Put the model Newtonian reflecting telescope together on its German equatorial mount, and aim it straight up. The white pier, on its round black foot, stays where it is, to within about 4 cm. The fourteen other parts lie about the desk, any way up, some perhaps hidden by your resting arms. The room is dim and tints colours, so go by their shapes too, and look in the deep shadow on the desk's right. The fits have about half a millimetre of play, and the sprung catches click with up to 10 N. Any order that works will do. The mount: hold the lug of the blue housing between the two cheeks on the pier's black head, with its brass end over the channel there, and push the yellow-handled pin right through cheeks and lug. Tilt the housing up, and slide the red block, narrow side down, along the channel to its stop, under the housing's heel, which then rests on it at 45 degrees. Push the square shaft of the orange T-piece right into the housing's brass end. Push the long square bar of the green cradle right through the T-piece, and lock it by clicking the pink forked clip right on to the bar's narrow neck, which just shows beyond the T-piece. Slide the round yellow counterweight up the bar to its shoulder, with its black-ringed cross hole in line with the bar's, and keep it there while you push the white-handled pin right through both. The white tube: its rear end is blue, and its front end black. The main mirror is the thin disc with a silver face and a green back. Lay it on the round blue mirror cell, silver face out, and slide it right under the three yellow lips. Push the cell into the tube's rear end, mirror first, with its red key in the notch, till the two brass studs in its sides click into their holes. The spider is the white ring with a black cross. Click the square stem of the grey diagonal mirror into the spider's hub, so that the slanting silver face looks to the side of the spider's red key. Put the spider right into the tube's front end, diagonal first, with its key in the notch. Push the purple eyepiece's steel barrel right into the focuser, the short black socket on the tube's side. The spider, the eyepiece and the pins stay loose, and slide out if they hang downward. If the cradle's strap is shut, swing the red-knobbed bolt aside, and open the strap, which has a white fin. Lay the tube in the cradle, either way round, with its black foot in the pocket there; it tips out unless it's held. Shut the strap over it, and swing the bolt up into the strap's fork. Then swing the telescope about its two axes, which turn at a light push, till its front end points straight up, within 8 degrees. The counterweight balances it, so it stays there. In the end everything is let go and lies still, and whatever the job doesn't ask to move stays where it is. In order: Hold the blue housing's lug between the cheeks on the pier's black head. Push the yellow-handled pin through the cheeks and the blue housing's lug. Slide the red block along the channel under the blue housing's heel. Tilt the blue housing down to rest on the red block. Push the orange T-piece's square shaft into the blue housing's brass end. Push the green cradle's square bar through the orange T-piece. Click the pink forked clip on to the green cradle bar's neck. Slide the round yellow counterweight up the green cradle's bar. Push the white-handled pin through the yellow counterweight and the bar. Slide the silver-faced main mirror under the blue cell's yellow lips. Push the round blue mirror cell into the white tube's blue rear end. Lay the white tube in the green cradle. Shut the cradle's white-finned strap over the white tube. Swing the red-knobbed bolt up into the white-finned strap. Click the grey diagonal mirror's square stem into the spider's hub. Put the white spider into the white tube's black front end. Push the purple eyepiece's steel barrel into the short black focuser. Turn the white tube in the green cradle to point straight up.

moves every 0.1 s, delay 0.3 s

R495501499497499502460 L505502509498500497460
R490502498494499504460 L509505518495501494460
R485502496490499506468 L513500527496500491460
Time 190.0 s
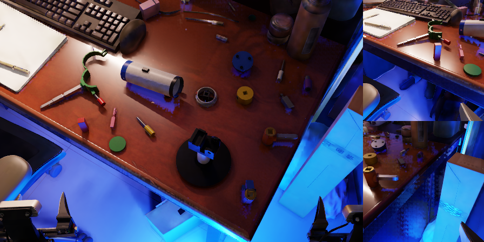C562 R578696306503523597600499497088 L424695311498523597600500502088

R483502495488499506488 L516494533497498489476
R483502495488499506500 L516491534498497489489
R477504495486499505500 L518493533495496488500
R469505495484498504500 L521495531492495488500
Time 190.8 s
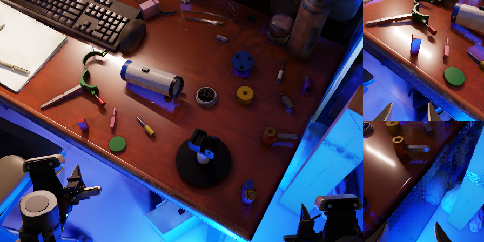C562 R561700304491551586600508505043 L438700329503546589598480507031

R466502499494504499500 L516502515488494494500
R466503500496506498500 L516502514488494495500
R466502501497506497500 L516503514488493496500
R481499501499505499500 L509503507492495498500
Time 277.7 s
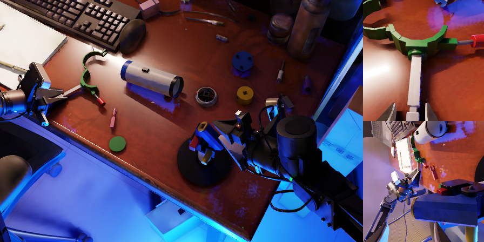C562 R517672334433542562531591472044 L419719388574550544551501414027

R516521506483511491500 L503493500503502498500
R516521506483511490500 L503492501503502498500
R516520506483511490500 L503492501503501498500
R517520506483511489500 L503493500502501498500
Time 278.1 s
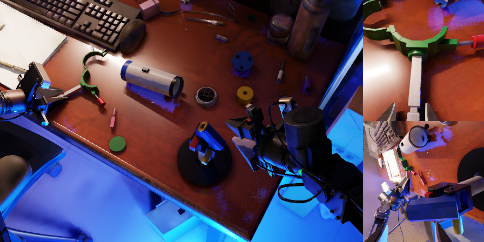C562 R523675336444557560534582454044 L419720387575550544551500414027

R517520506484511489500 L503492500502502498500
R518521505484511489500 L503491501503502498500
R518521505484511488500 L503492500503501498500
R518521505484511487500 L503494500503501498500
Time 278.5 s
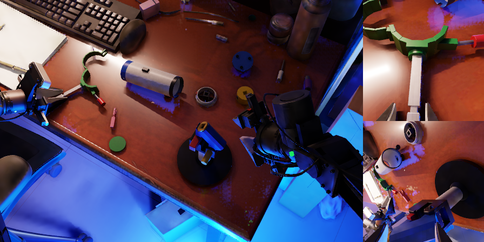C562 R527681340459574554536567435044 L419719387575550544551500414027

R518520504485511487500 L503492501503502498500
R519520504485511486500 L503490502503502498500
R520520504485511486500 L503491501503502498500
R521520503485510485500 L503493499502501497500
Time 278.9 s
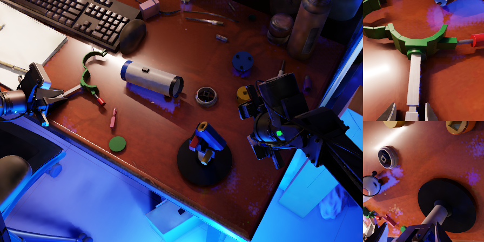C562 R532687344477587543534549420044 L419720387574550544551500414027

R521520502485510485500 L503494499502501497500
R521519502486509484500 L503493500502502498500
R521520502486509483500 L503491501503502498500
R521519501486508484500 L503492500503501498500
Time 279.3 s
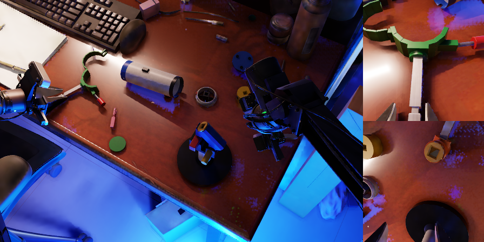C562 R538693348496595530530530409044 L419720387575550544551500414027

R521517499488507485500 L503494500502501498500
R519513497490506487500 L503492501503502498500
R515510496492504491500 L503491501503502498500
R512509495494503493500 L503493500502502498500
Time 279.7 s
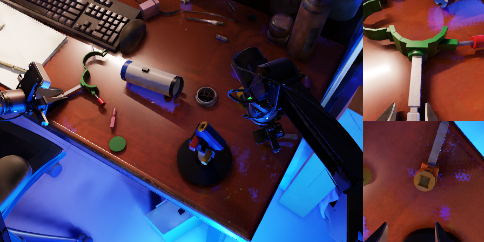C562 R542700351512598517525513404044 L419720387575550544551500414027

R511508496495502494500 L503493500502501497500
R510507496496501495500 L503493500503501498500
R510506496496501495500 L503494500503501498500
R509506496497501496500 L503492501503502498500
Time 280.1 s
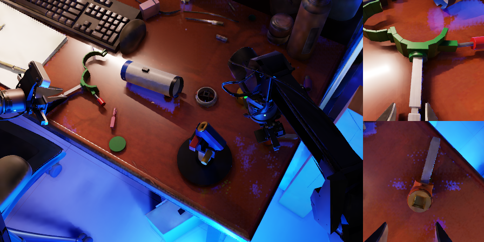C562 R545704352522597509521504402044 L419719388575550544551500414027

R509508495497501497500 L503490501503502498500
R508505495498501498500 L503491501503502498500
R506501495 L503493500502501497500
R505499495 L503493500502501498500
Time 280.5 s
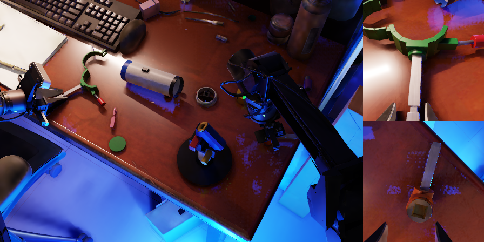C562 R547707352524597507521502402044 L419719388574550544551500414027

R505498495 L503493500503502498500
R505497495 L503492500503502498500
R505497495 L503492500502502498500
R505497495 L503492500502501497500
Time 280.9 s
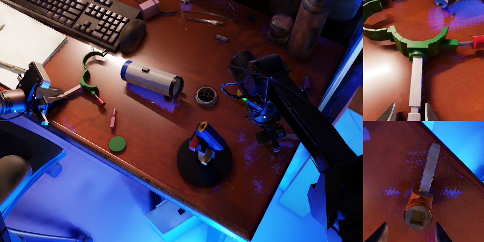C562 R547708352524597507521502402044 L419719388574550544551500414027

R505497495 L503493500503501498500
R505497495 L503494500503502498500
R504497496 L503491501503502498500
R503499497 L503491501503501498500
R502500498 L503493500502501497500
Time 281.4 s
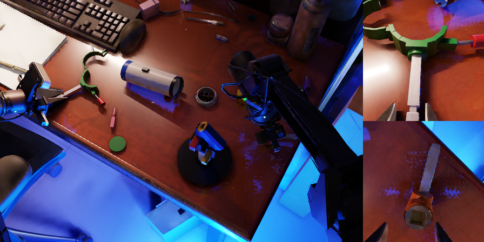C562 R547708352524597507521501402044 L419720387575550544551500414027

R502500499 L503492500503502498500
R502500499 L503491501503502498500
R502500499 L503491501503502498500
L503492500502501498500
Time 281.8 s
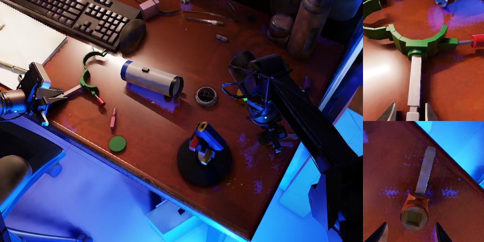C562 R548708351525597506520501402044 L419720387574550544551500414027

L503493500502501497500
L503493500502501498500
L503492500503502498500
L503492500503502498500
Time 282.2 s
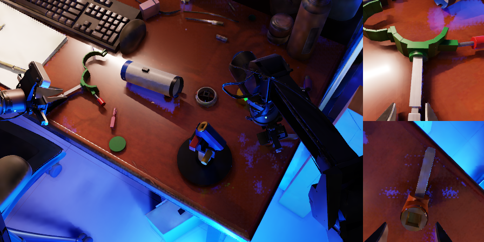C562 R548708351525597506520501402044 L419719387574550544551500414027

R500505499 L503492500503502498500
R501510499499499499500 L503492501503501498500
R501512501 L503492501503501498500
R501513502 L503492501503502498500
R501510502 L503491501503502498500
R501508502 L503491500503502498500
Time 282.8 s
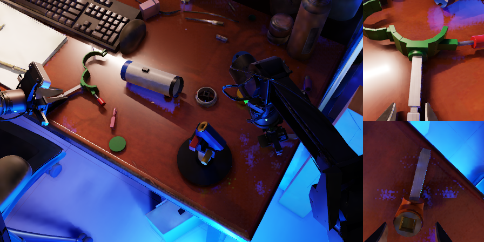C562 R549710350526596505520499402044 L419720387574550544551500414027

R501509502 L503493499502501497500
R501509502 L503493500502501497500
R501508503 L503492500503502498500
R501507502 L503491501503502498500
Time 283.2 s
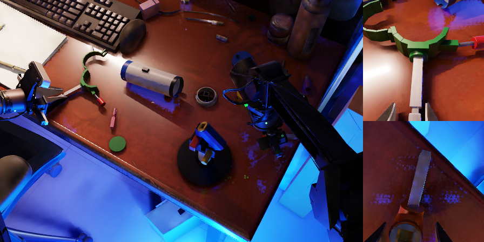C562 R550713350526596504520499402044 L419720388574550544551500414027

R501507502 L503491501503502498500
R500507502 L503492500502501498500
R500505502 L503493500502501497500
R500504501 L503493500502502498500
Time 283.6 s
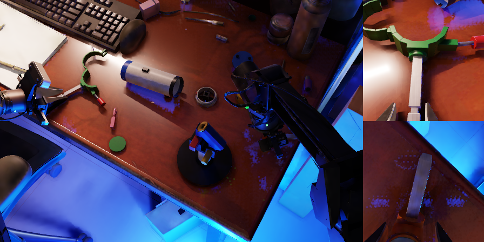C562 R550716350526596504520499402044 L419719388574550544551500414027

R500503501 L503492500503502498500
R499502501 L503493500503501498500
R499502501 L503494500503501498500
R499502501 L503492501503502498500
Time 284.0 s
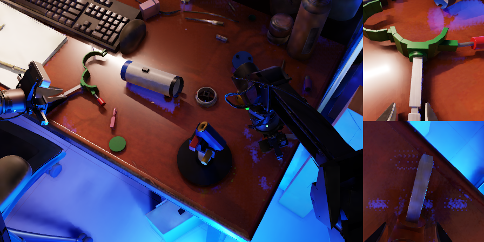C562 R550717351526596505520499402044 L419719388574550544551500414027

R499502501 L503490501503502498500
R499502501 L503491501503502498500
R499502501 L503493500502501497500
R499502501 L503492500502501498500
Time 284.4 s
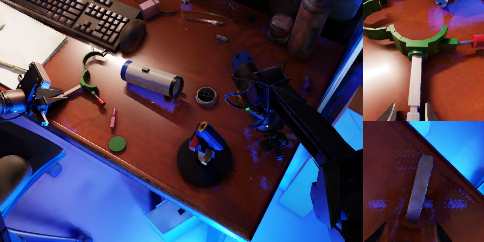C562 R550717351526596505520499402044 L419719388574550544551500414027

R500502500 L503492500503502498500
L503492500503502498500
L503492500503501498500
L503492500503501498500
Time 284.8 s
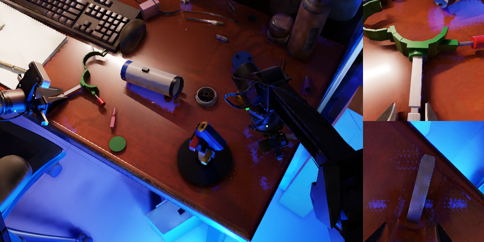C562 R550717351526596505521499402044 L419719387575550544551500414027

L503491501503502498500
L503490501503502498500
R499500500499500500460 L503491501503502498500
R500500500499500500460 L503493500502501497500
R500500500500500500470 L503492500502501497500
